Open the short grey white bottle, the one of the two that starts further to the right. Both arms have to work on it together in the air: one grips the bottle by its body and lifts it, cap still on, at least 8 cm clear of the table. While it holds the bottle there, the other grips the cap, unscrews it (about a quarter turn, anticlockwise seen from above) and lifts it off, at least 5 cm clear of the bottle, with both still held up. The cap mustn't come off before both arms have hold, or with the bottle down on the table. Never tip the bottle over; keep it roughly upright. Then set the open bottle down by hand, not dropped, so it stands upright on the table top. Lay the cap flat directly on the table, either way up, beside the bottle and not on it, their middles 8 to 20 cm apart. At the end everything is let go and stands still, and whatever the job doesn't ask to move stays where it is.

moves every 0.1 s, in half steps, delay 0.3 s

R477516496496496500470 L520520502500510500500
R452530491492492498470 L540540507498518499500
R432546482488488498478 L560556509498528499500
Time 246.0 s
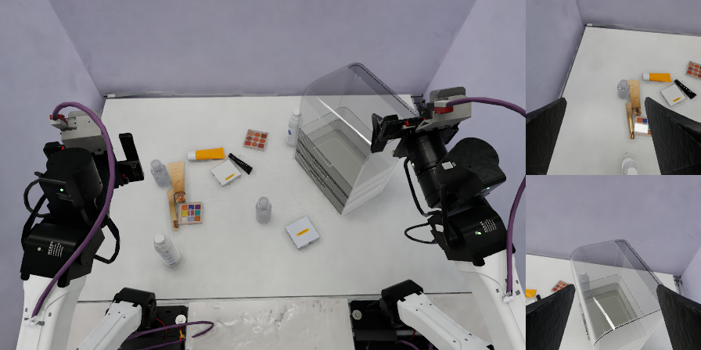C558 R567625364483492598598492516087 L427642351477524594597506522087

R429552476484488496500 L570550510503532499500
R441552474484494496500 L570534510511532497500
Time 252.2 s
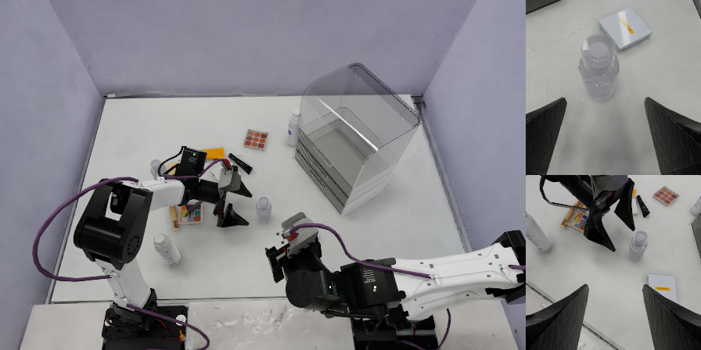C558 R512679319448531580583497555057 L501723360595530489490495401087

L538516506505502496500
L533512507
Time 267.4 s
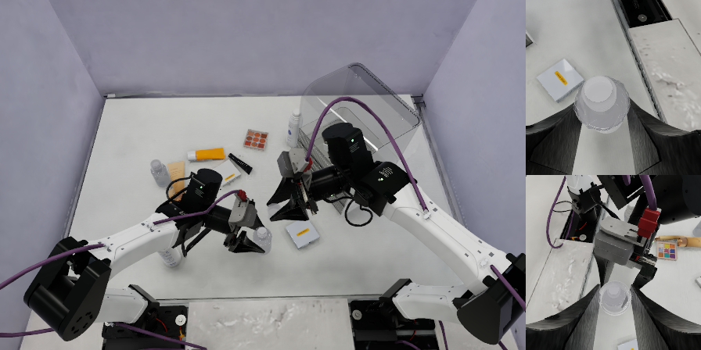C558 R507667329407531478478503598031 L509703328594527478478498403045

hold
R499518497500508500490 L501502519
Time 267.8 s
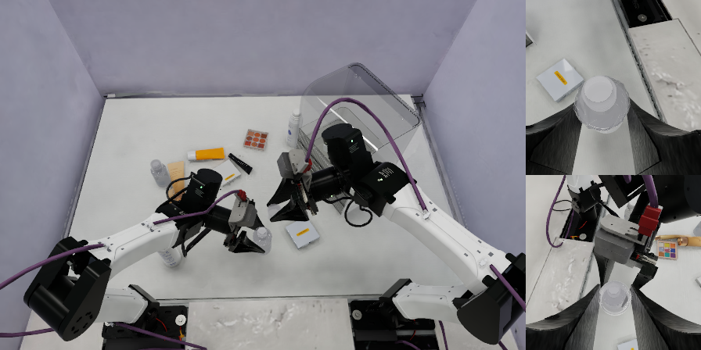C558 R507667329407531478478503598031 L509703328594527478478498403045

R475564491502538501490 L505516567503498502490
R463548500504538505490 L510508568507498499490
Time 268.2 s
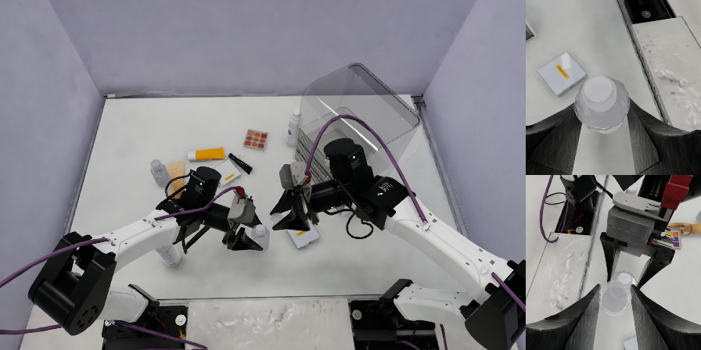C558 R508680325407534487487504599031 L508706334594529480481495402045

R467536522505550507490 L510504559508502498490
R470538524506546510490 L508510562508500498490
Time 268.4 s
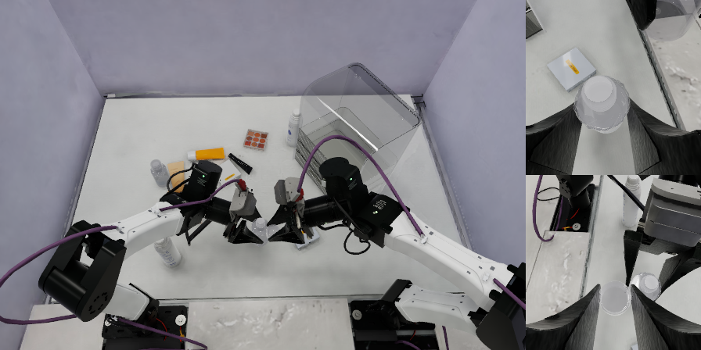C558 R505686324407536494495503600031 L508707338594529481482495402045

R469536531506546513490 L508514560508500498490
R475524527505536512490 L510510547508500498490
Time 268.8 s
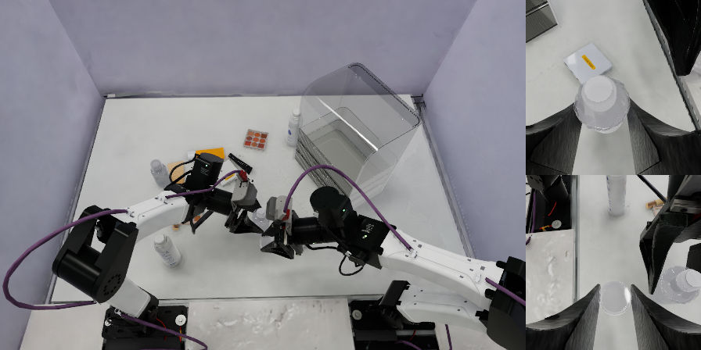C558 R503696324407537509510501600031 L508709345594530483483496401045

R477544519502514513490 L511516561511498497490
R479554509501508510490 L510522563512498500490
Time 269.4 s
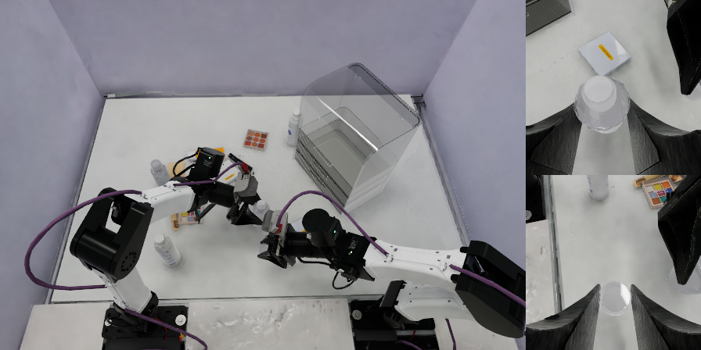C558 R502714325409539517518501598031 L508716353594531485486494401045

R479520509503506515490 L511526541514500496490
R479514509503504515490 L511524538514500496490
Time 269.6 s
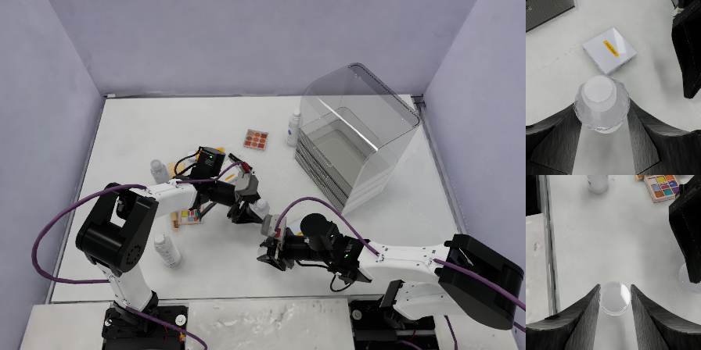C558 R501717325409539517518500598031 L508718354594531485487494401045

R479510509504504514490 L511522534514502496490
R480510507504504514490 L510522531514502496490
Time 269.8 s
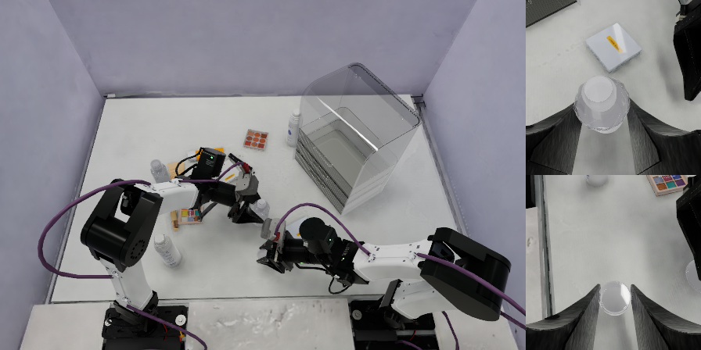C558 R501722325409539517519500598031 L508721356594532486487494401045

R483512506502504513490 L510524527514502496490
R484512505502504513490 L509522526512502495490
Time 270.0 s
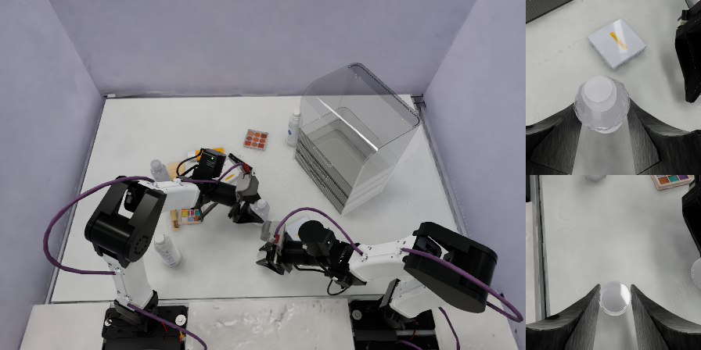C558 R501724325409538517519500598031 L508722356594531486487494401045

R485510506502504513490 L509522524511502497490
R485506506502504513490 L508522518511502497490
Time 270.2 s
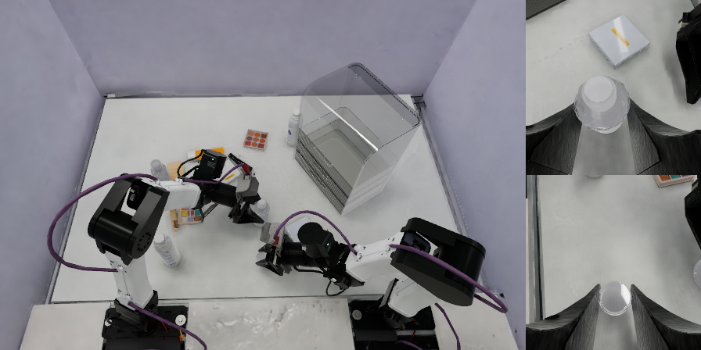C558 R501727325409537517519500598031 L508724357594532486487495401045

R484496505502504513490 L507518516508502498490
R485492506502504513490 L507512516508502498490
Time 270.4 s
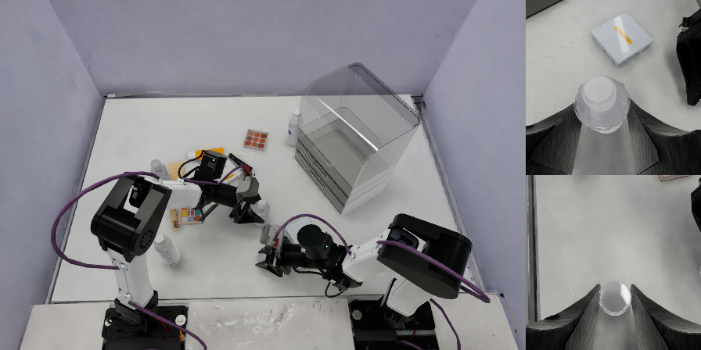C558 R501730325409538517519500598031 L509726358594531487487496401045

R485494506501504510490 L506510513508502498490
R486498504500504509490 L505510512508502498490
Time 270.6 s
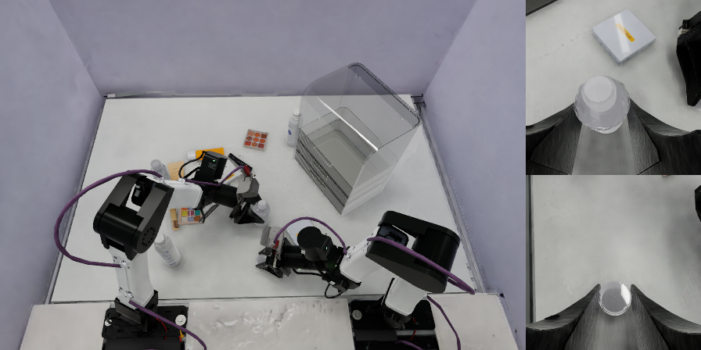C558 R501732325409537518519500598031 L509727358594531487487497401045

R490506501499504506490 L505510512507502499490
R490506501501504507490 L506510510505502498490
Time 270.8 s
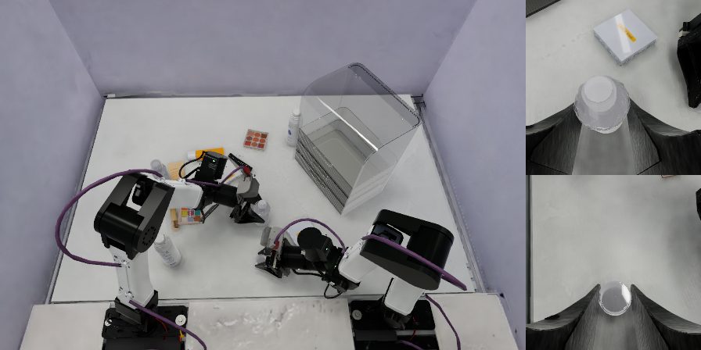C558 R500732325408535518519499598031 L509727358594531487487497401045

R493508501499504506490 L504510509
R493508501 L502508508
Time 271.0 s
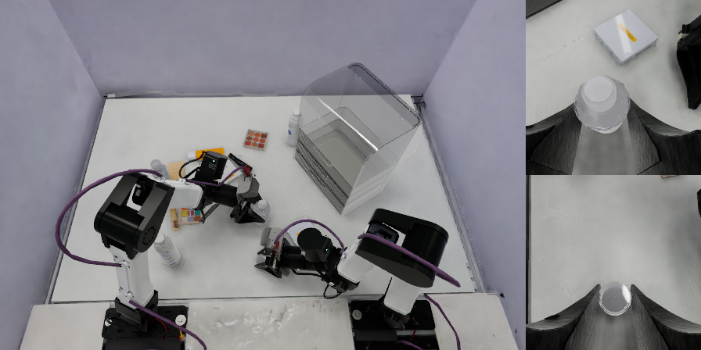C558 R500732326408534518519499598031 L509727359594531487486499401045

R496508500 L501508507
R496508500 L499508506
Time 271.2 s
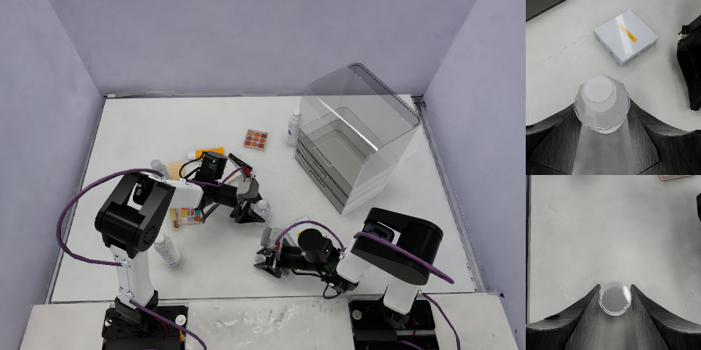C558 R499732326407532518519498598031 L510727359595529486485500401045

R496508500497504498490 L498508503500496504490
R496508500497504498490 L498508503500496504490
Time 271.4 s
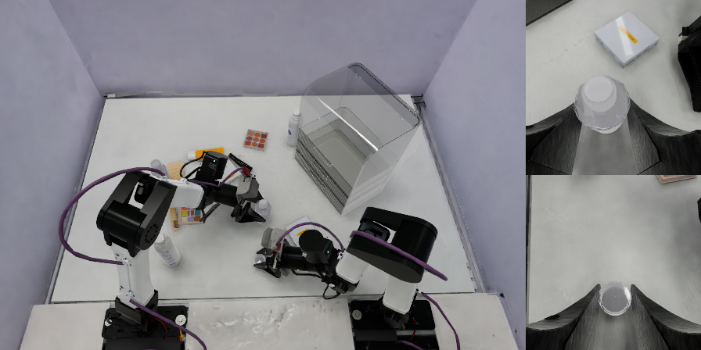C558 R499732326407531519519498598031 L510727359595529485485501401045

R496508500497504498490 L497508501500496504490
R498508499 L496508502500496504490
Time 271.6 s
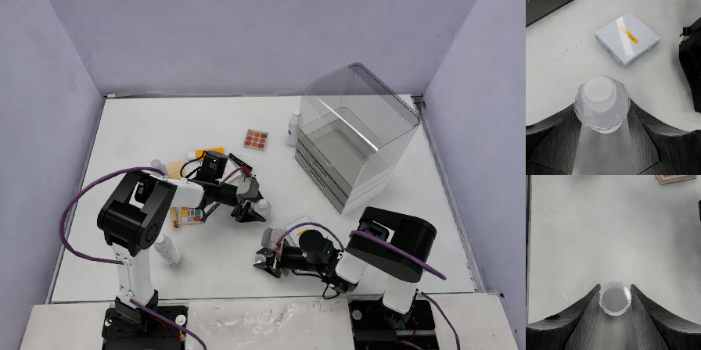C558 R499732326407531519519498598031 L510727360595529485485501401045

R498508499 L497508501500496504490
R498508499 L497508501
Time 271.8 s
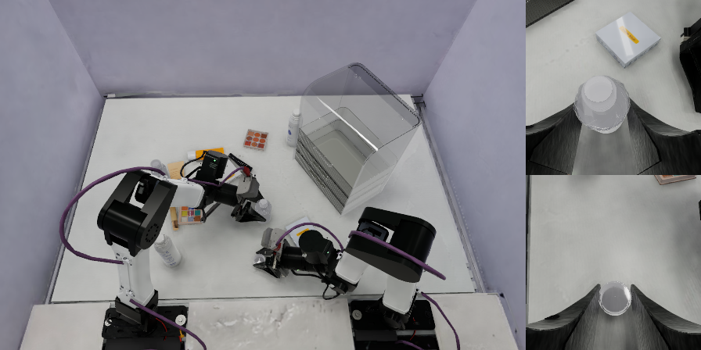C558 R499732326407531519520499598031 L510727360595529485485501401045

R498508499 L497506501
R500508500 L497506501
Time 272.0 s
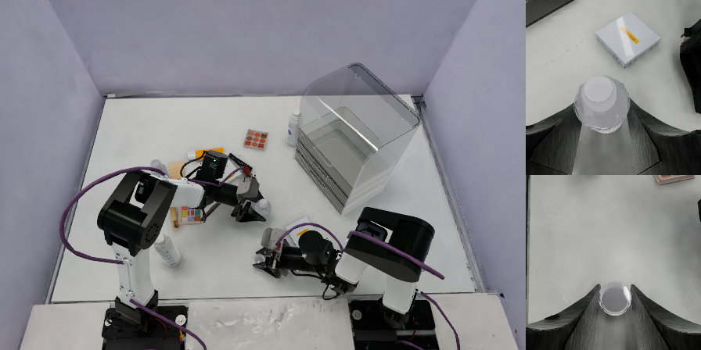C558 R499732326407531520521499598031 L510727360595529485485501401045

R498508499 L497506501
R499508497 L498506499
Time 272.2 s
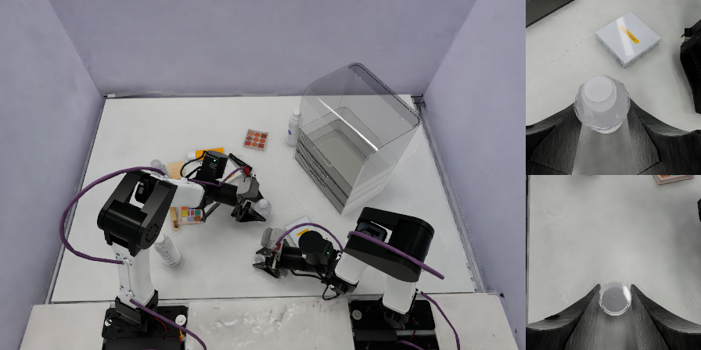C558 R499732326407531520521499598031 L510727360595529486485501401045

R499508497 L498506499
R500508500 L498506499
R500508500 L497506498
R499508497 L497506498
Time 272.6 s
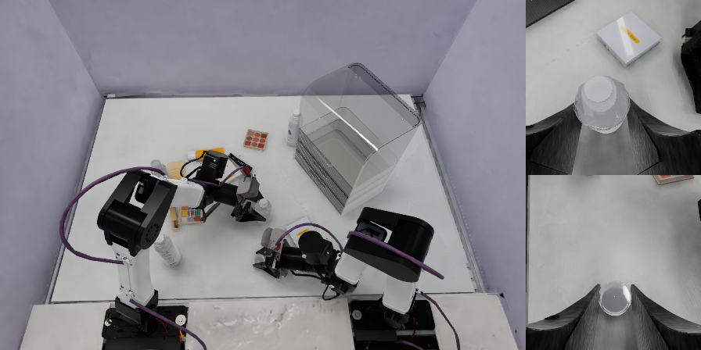C558 R499732326407531520521499598031 L510727360595529486485501401045

R499508497498500496531 L497506498498498503530
R499508497498500496531 L497506498498498503530
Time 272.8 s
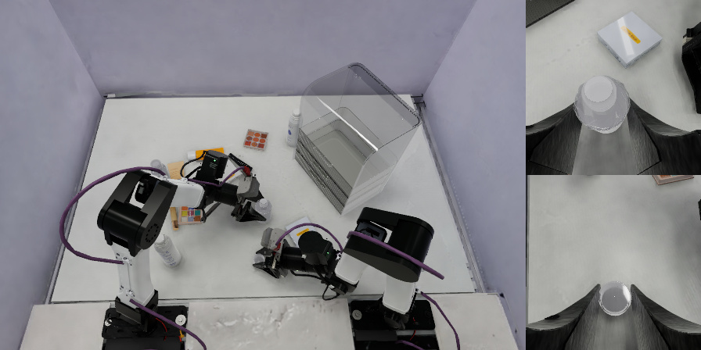C558 R499732326407531520521499598031 L510727360595529486485501401045

R501508498498500496529 L497506498498498503529
R498496503 L504490489497506494500
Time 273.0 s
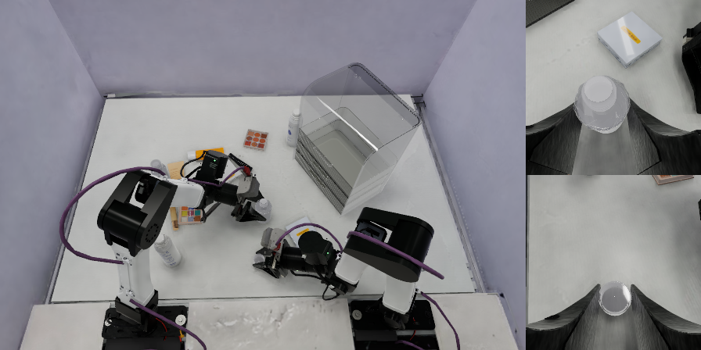C558 R499732326407531520521499598031 L510727360595529486485501401045

R499496506 L509480489500510488500
R497496505 L510478487500510488500
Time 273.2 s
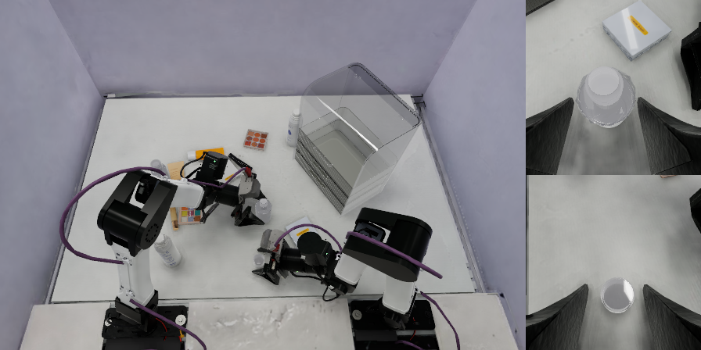C558 R499734325408533520521500598061 L508730361593536492491500400074

R500496504 L510478487500510488500
R511474501 L494460490500504488500
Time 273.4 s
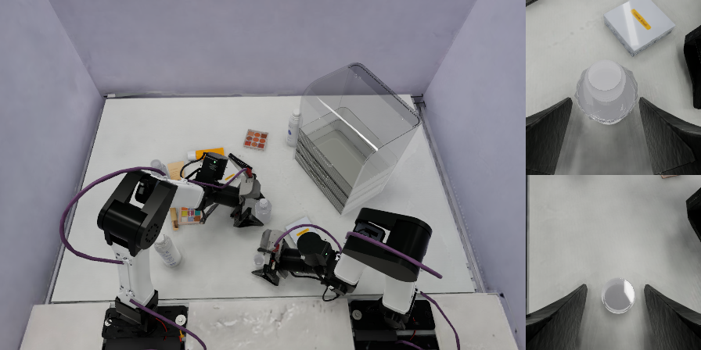C558 R499734325408533520521500598061 L508731361593536492491500400074

R520452497 L480442495499498490500
R529422493 L461418501500488491500
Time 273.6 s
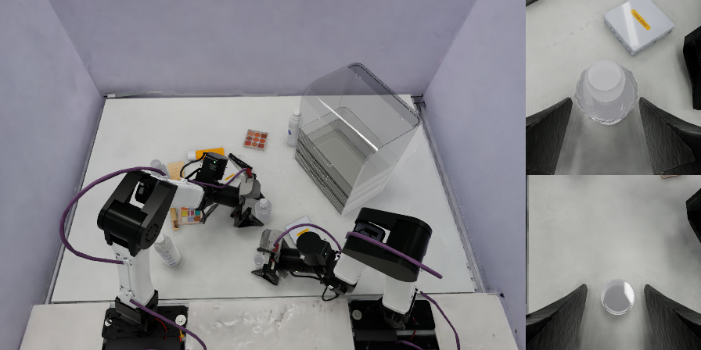C558 R499734325408533520521500598061 L508730361593535491490500400074

R534400492 L448392510502480492500
R540420490 L451394509501482494500
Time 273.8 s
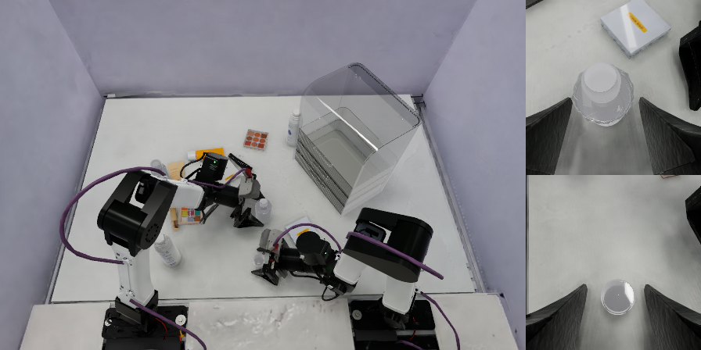C558 R499730325408533520521500598061 L507728360594534491490499400074

R539450488495498493500 L459410504498486496500
R528492486493496489500 L474450497494494499500
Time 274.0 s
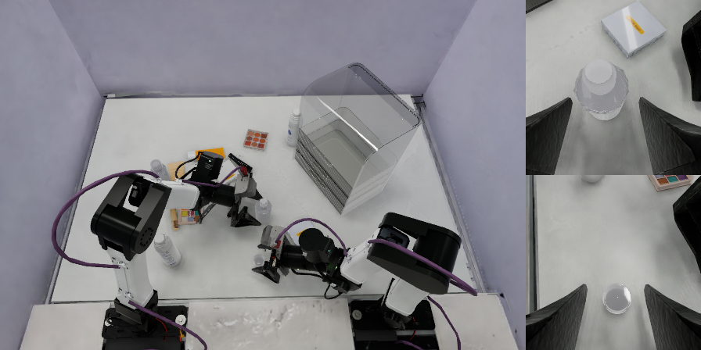C558 R500721326407529521522499598061 L504723361594533495494501400074

R516508488493494489500 L485476494491496500500
R504504493498494496500 L495484497494500499500
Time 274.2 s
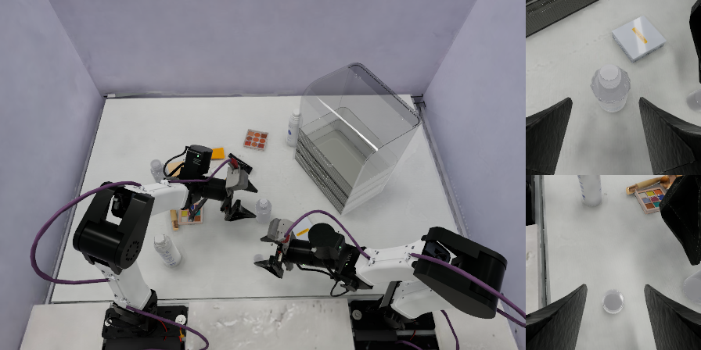C558 R503714326407527523523498597061 L501715363595531500499505400074

R497490498 L497482501
R490478501505496507500 L498480503
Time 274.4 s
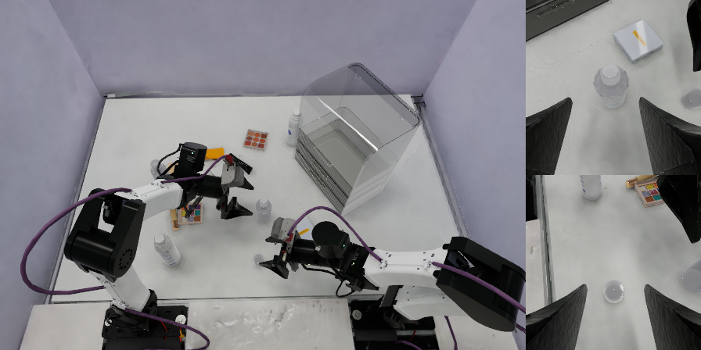C558 R505717324408533522523500597061 L499714362595532500500501400074

R489476503505496507500 L499478506
R489476503505496507500 L501478507
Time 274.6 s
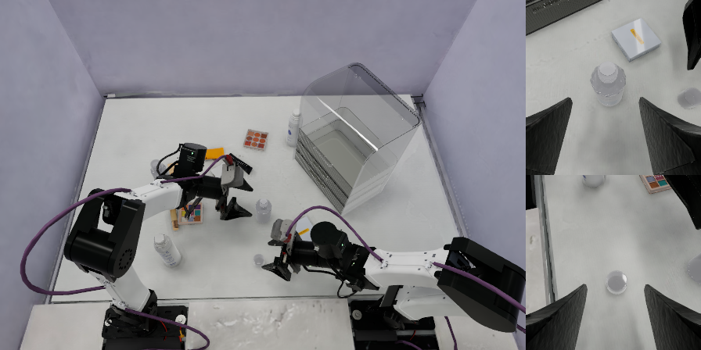C558 R506718324409536521523501597061 L499714361595532500500499400074

R491478504505496507500 L501478510
R495484502504498505500 L502480508
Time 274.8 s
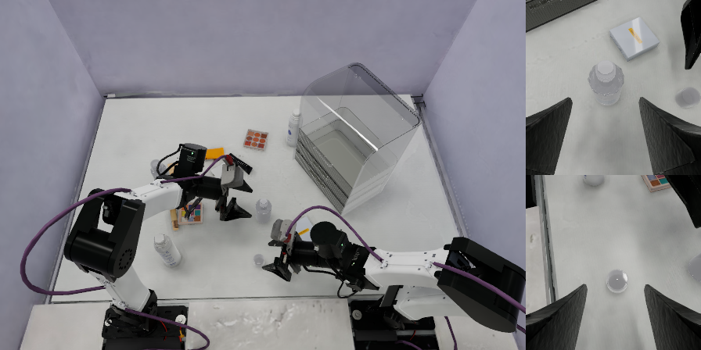C558 R506718324409536520522502598061 L499715361595532499500498400074

R497490501504498505500 L502486505
R497490501 L499494502
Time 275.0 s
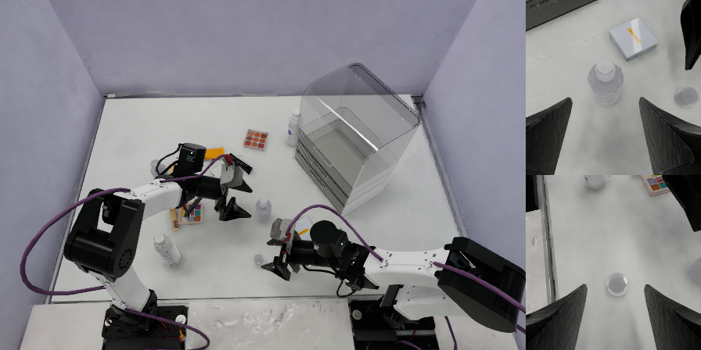C558 R505717324408535520522502598061 L499714361595532499500499400074

R497494501
R499496502
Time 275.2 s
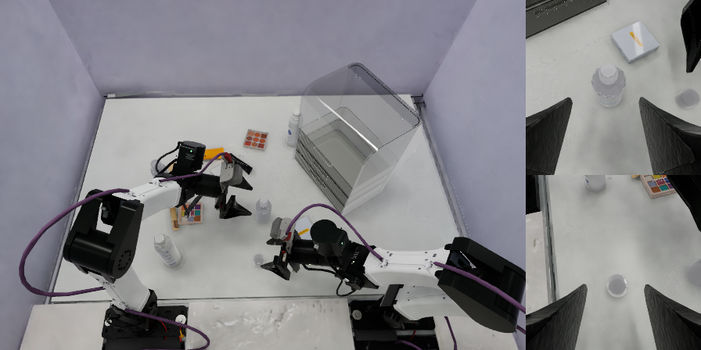C558 R505716324408534519521502598061 L499712362595531500500500400074

hold
hold
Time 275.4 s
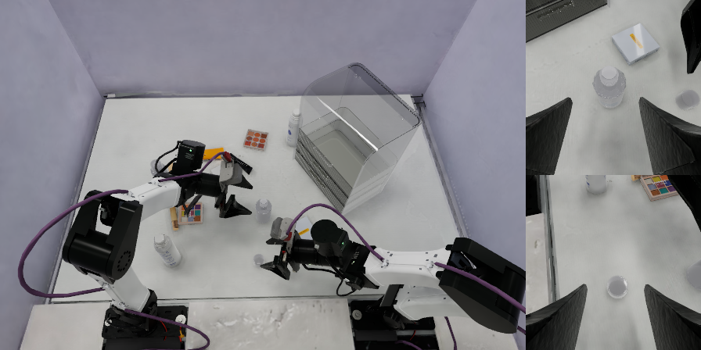C558 R505716324408533519521501598061 L499712362595531500500501400074

hold
hold
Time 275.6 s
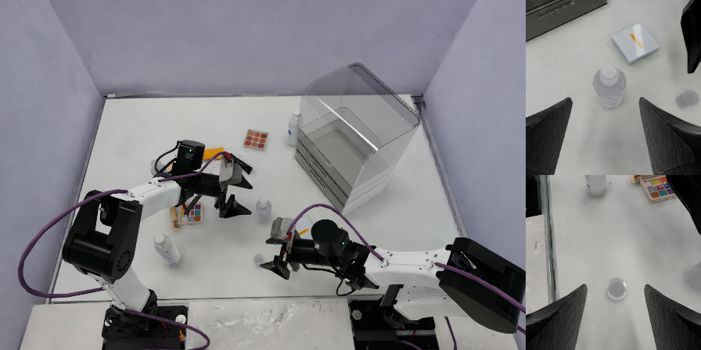C558 R505715324407532519521500598061 L499712362595531500500500400074

R503504499
R503504499
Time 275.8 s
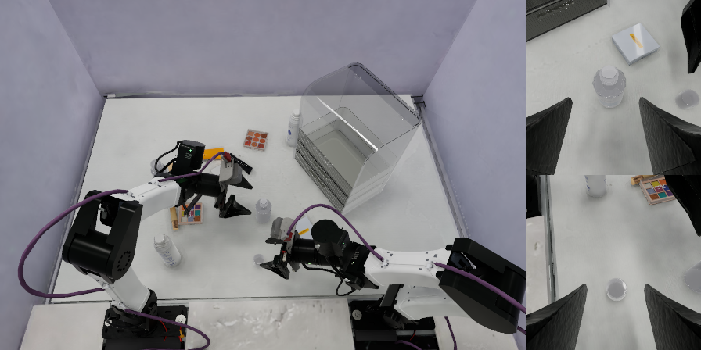C558 R504715324407532519520500598061 L499712362595531500500500400074

R503504499
R503504499
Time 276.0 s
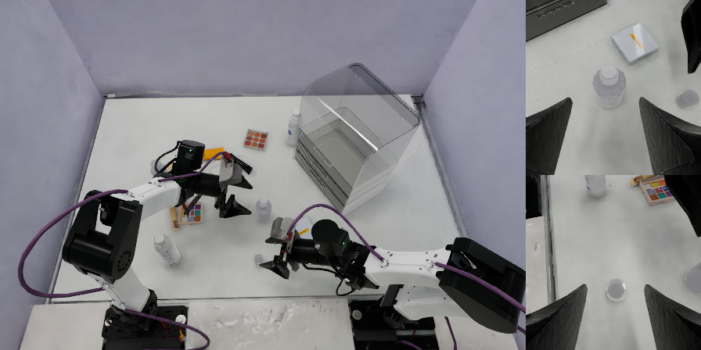C558 R504715324407532519520500598061 L499712362595531500500500400074

R503504499
R503504499
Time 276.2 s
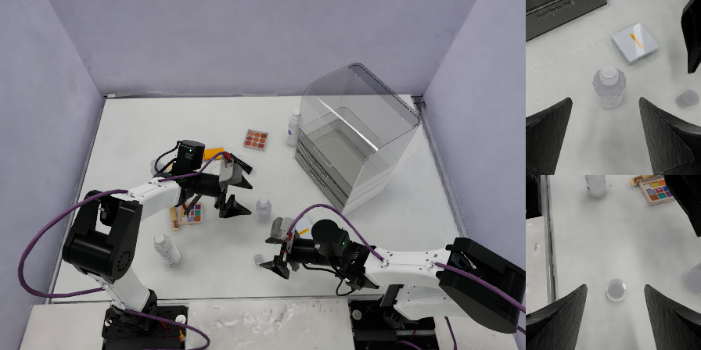C558 R504715324407532519520500598061 L499712362595531500500500400074

R503504499
R503504499
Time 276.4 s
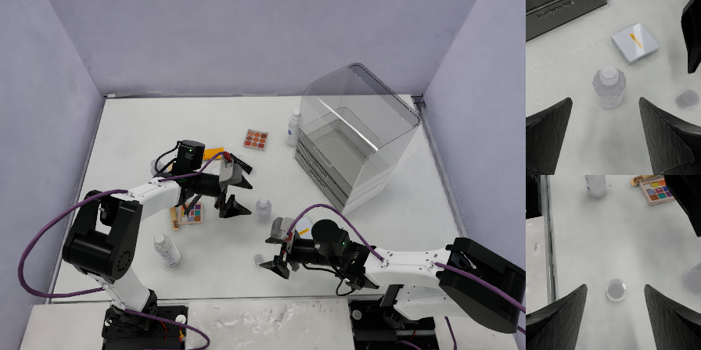C558 R504715324407532519520500598061 L499712362595531500500500400074

R501504498
R501504498
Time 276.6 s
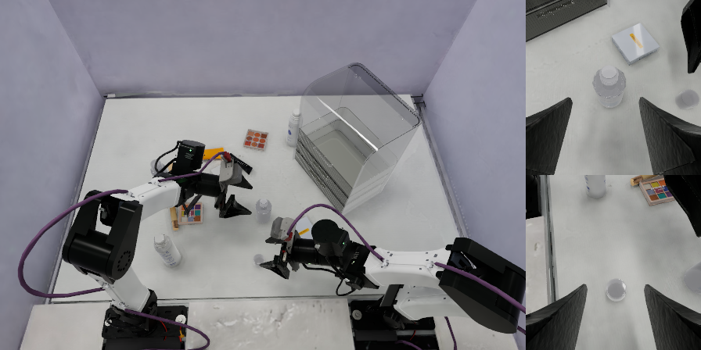C558 R504715324407532519521500598061 L499712362595531500500500400074

R501504498
R501504498
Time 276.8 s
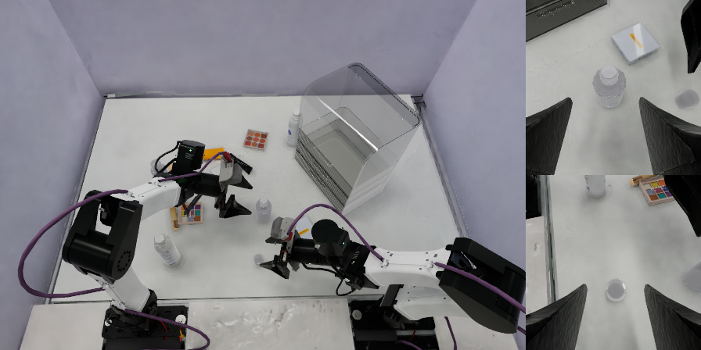C558 R504715324407532520521500598061 L499712362595531500500500400074

R501504498
R501504498
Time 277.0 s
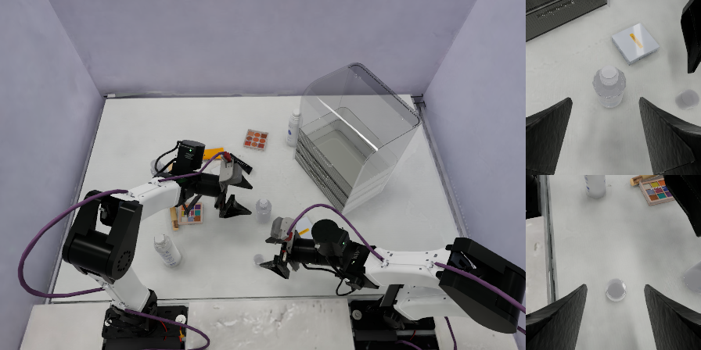C558 R504715324407532520521500598061 L499712362595531500500500400074

R501504498
done
